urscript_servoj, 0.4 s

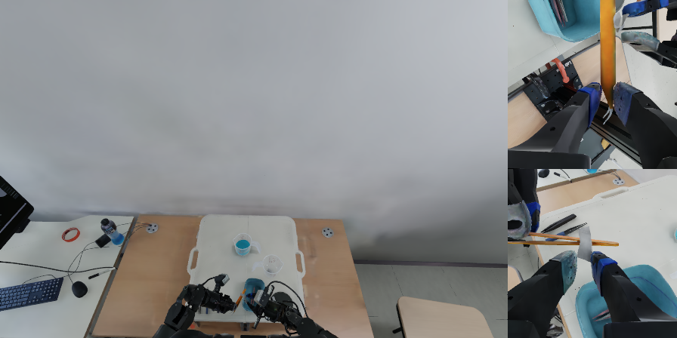R joints 7 40 -55 93 22 14 7, 232 13 162, 43 84 -34, 89 -46 0, 11. L joints -1 -36 17 102 -75 -4 73, 198 62 168, 1 -70 -71, -34 -67 66, 11. Camera -88 14 1238, 70 -1 -72, 1 -100 3
servoj([0.1255, 0.6999, -0.9539, 1.6231, 0.3820, 0.2519, 0.1178]) # right
rq_move(224) # right
servoj([-0.0109, -0.6212, 0.2948, 1.7848, -1.3071, -0.0779, 1.2796]) # left
rq_move(224) # left

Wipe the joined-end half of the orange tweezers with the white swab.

servoj([0.2185, 0.6894, -0.9250, 1.5035, 0.4274, 0.3539, 0.1496]) # right
rq_move(255) # right
servoj([-0.0043, -0.6186, 0.2925, 1.7884, -1.3053, -0.0799, 1.2708]) # left
rq_move(255) # left
